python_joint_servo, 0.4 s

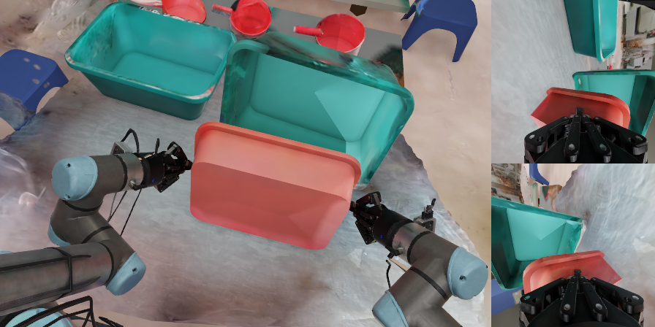R joints 55 -108 149 -152 -42 -145, 452 -221 189, 62 47 -63, -58 -26 -77, 0. L joints 61 -96 151 -197 -95 86, 447 185 194, 64 -47 -61, 57 -24 79, 0. Camera -6 1 956, 55 6 -84, 24 -97 9
right.servo_j([0.964, -1.890, 2.607, -2.651, -0.730, -2.526])
right.gripper.move(0.000)
left.servo_j([1.057, -1.676, 2.637, -3.440, -1.659, 1.504])
left.gripper.move(0.000)

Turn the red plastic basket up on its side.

right.servo_j([0.956, -1.968, 2.586, -2.462, -0.769, -2.555])
left.servo_j([1.046, -1.767, 2.637, -3.283, -1.682, 1.471])
